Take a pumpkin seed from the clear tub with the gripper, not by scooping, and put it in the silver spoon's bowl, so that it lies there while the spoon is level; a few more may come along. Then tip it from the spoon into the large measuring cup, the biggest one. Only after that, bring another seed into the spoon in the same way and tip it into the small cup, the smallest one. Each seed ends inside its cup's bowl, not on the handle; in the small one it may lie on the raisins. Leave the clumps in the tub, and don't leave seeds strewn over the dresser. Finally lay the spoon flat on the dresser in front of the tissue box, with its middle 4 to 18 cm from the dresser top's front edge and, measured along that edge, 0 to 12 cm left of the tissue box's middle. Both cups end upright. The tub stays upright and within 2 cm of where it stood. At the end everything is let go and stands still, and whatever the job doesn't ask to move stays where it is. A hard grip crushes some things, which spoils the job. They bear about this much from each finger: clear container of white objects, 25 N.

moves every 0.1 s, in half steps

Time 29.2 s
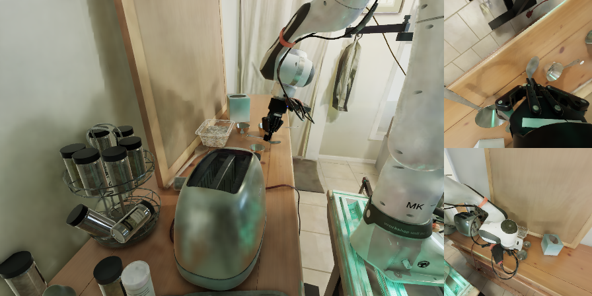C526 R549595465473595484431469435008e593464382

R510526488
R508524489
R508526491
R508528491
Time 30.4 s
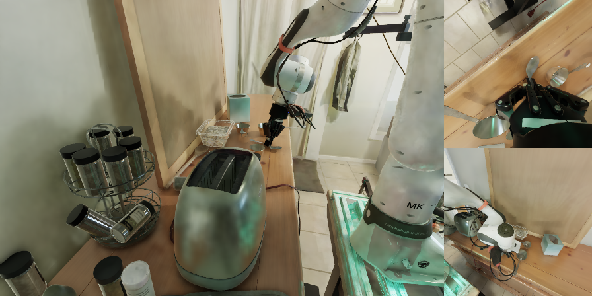C526 R549600463473595486430470435008e592464382

R503504496
R505504497
R505504497
R505504497
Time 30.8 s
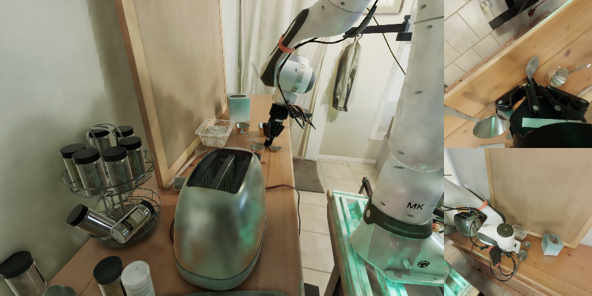C526 R549600463473595487430471435008e592464382

R505504497
R505504497
R505502497
R503502496
R503502496
R503502496
R502502498
R502502498500498498515
R502500498500498498515
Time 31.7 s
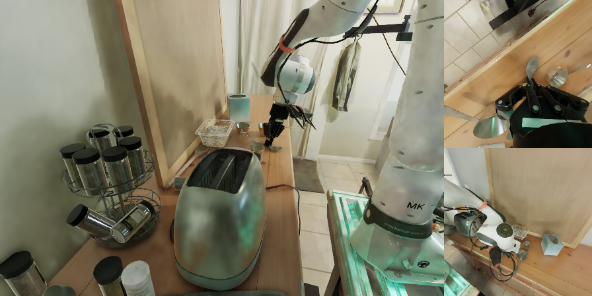C526 R550600463473595487430471434012e592464382

R502500498500498498515
R501496504500500498506
R503482507
R503466507
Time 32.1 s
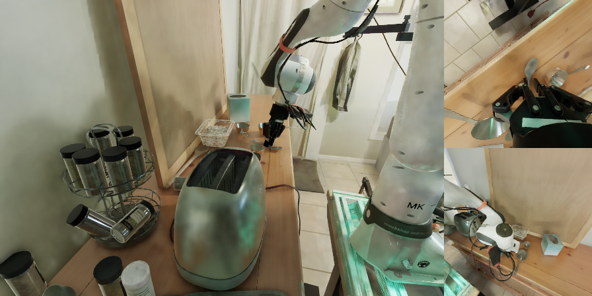C526 R550600462473595486431471434023e593463381

R482432511508488503500
R457398513513476508500
R430386516518468515500
R413388520519462518500
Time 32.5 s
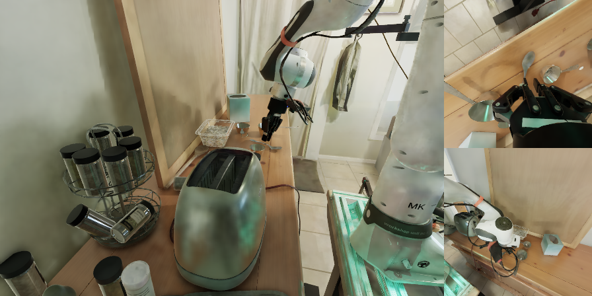C526 R546592464472596490439474425023e595462378

R405412522519460518500
R398434525520460516500
R415454522514468513500
R410462527514470515500
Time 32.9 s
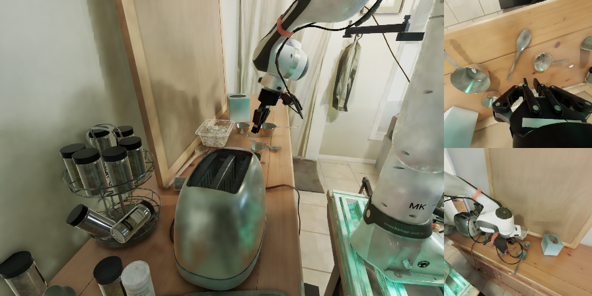C526 R535584465468594493456479413023e595461376

R403466536516470515500
R406470539514472513500
R397470543516472513500
R389470544518470515500
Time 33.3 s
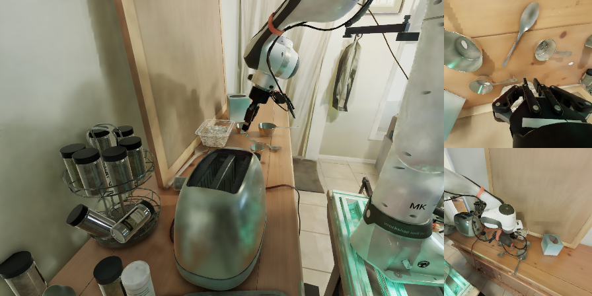C526 R524582467464593494471483406023e591462378

R397470543516472515500
R393470543518470515500
R389470544518470515500
R398470541516472515500
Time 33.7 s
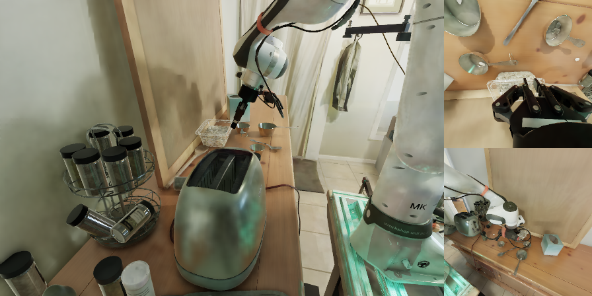C526 R512580470460592496486490401023e587464380

R398474539518468515500
R400476538521464518500
R404490538518472515500
R413498536512482512500
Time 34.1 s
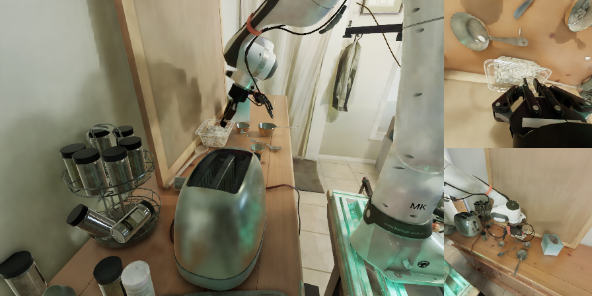C526 R501580472456590497502498400023e582467383

R429500533507490509500
R442506529503494509500
R451506526501498508500
R457506523501500508500
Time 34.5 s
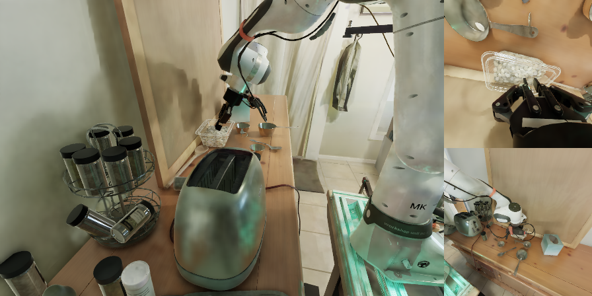C526 R497584474455589497506500400023e578470386

R460502522501500506500
R460500520501500506500
R460496520501500508500
R462496520501500508500
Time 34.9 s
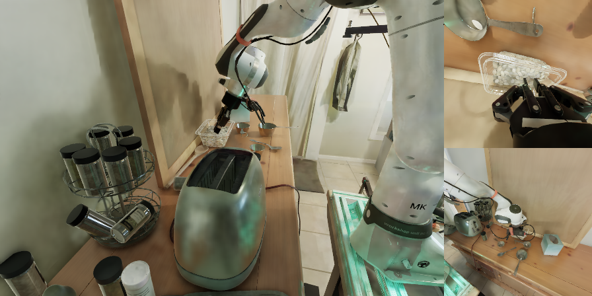C526 R495588475456590497506500400023e576471388

R462496520501500508500
R464492518501500508500
R466486519501500508500
R469482517501500508500
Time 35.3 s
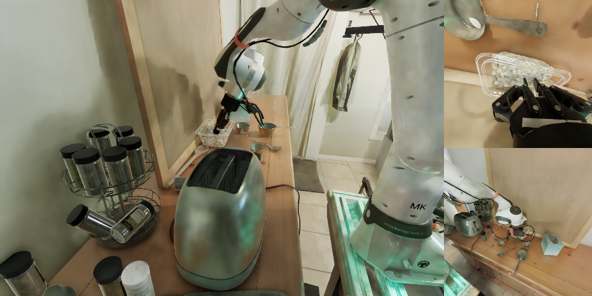C526 R495590475456590497506500400023e575472389

R469478517499500508500
R471478515499500508500
R471478515499500508500
R476482512499500506500
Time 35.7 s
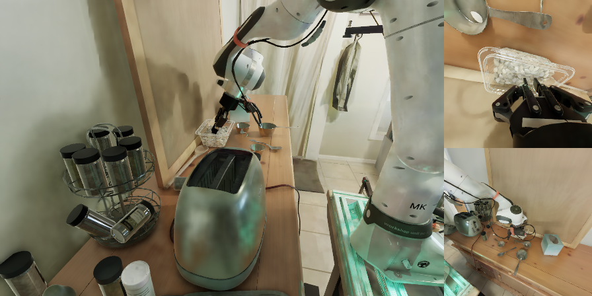C526 R493589476454589498506501400023e575473389

R485488507
R493494503
hold
hold
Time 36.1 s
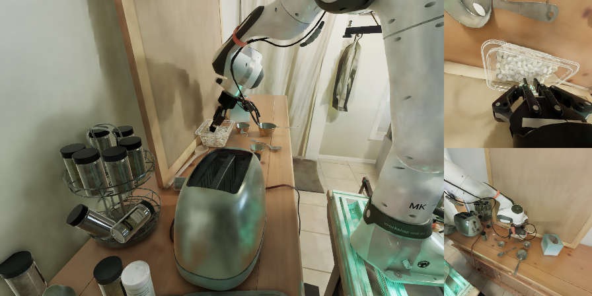C526 R491587478453588498506501400023e574473390

R501500496
R501500496
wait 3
R502506498
R500512500
R500512500
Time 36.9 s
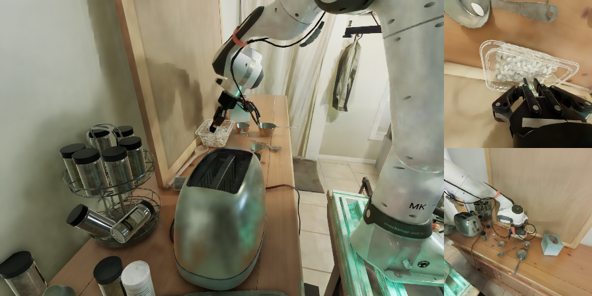C526 R491588477453588497506500400023e574474390

R500516500
R500518502
R500518502
R501518504
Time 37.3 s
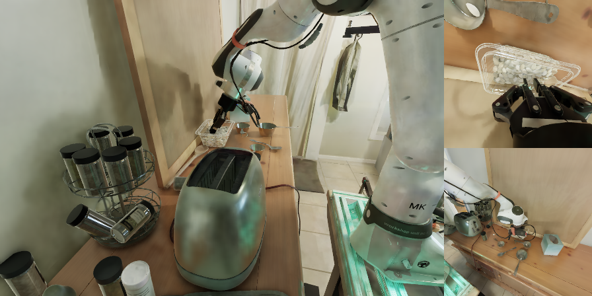C526 R491590476453588496506499400023e574474391

R501514506
R501508506
R501506506
R499504508
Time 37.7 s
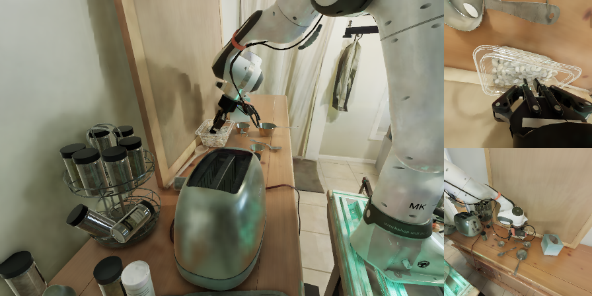C526 R491591476453588496506498400023e573475391

R499504508
R499504508
R499504508
R501504506
R501502504
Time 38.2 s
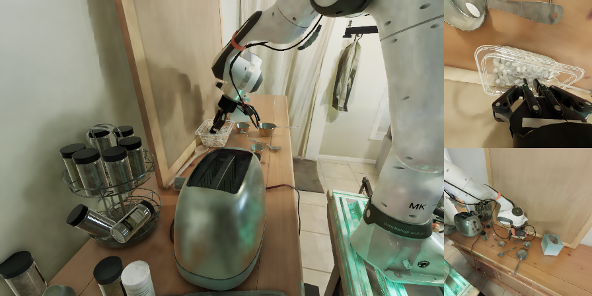C526 R491591477453588497506500400023e573475392

hold
hold
hold
R500498498500500500477
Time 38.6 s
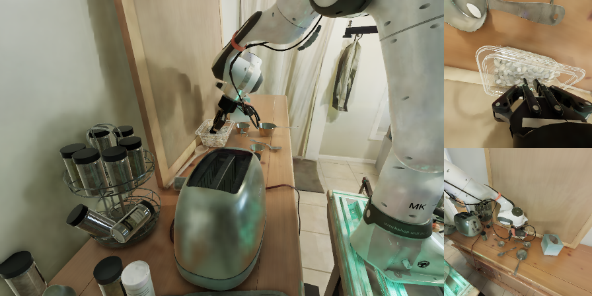C526 R491591477453588497506500400022e573475392

R500496498500500500477
R500498498500500500480
R500498498500500500490
R500498498500500500490
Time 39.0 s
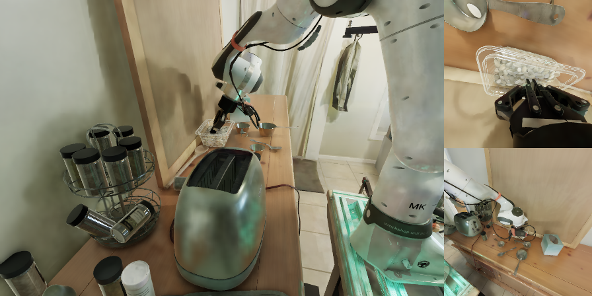C526 R491591477453588497506500400010e573475392

R500496498500500500490
R500486498
R500474498
R500430498
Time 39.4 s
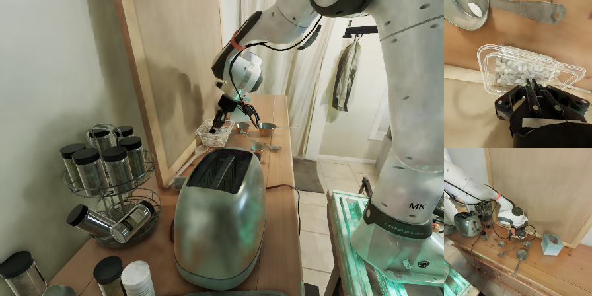C526 R491591478453588498506500400010e573475392

R503388496
R503352492
R508334487
R513378484
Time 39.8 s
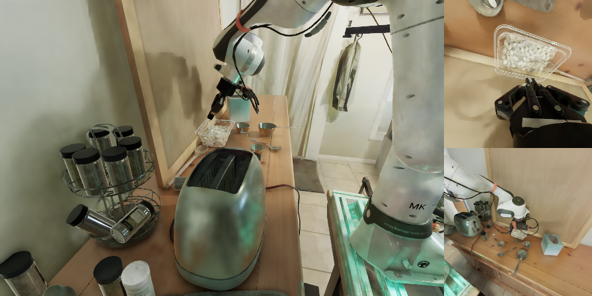C526 R489574479451587499506502400010e578471387

R515430482495502495490
R515480482495502495490
R515508486495502493490
R513516486495502491490
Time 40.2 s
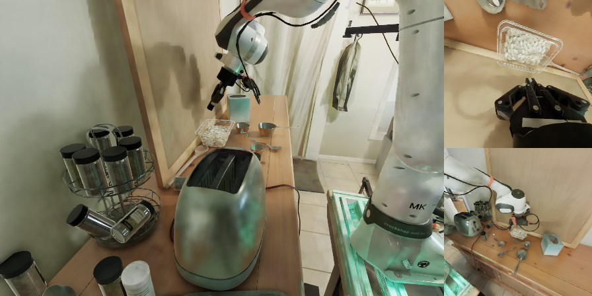C526 R489564479450587499506502400010e581468384

R513514486495502493490
R510510490495500493490
R507504493
R505500497
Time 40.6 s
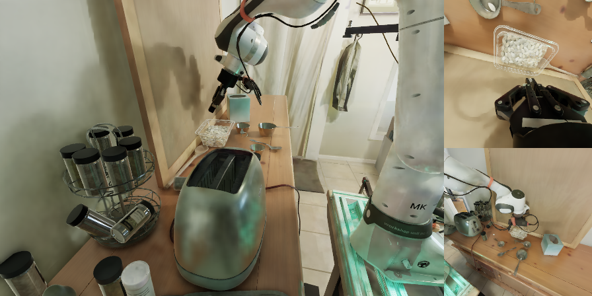C526 R491566477453588497506500400010e581468384

hold
R500496502
R498496502
R498496502
R498496502
R498496502
R498496502
R498496502
hold
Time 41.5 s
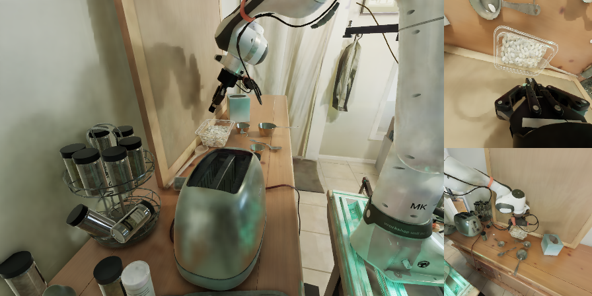C526 R491565477453588497506500400010e581468384

hold
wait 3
R510506500500504500490e505498497
R532518501498514498490e514492492
R569536502499530496490e527484482
